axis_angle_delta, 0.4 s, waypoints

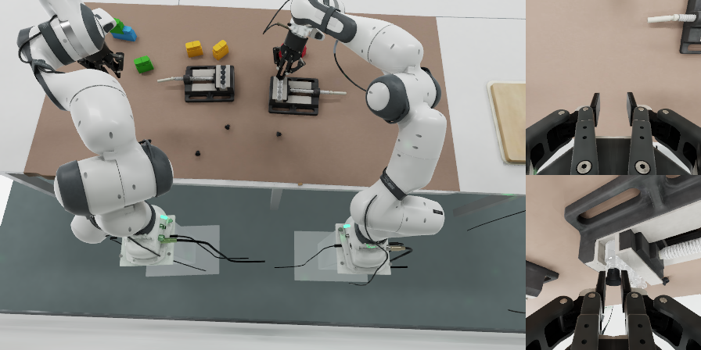R 548 -76 83, -51 33 -80, -53 -85 0, 18. L 417 475 244, 0 0 -100, 8 -100 0, 35. Camera -206 -27 1177, 31 0 -95, 4 -100 1

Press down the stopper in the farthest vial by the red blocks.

right position: 0.0 -0.2 -0.7; rotation: -0.44 -0.90 0.03 0.3; gripper: 0.0
left position: 0.0 0.0 0.0; rotation: -0.50 -0.22 0.84 0.1; gripper: 3.4
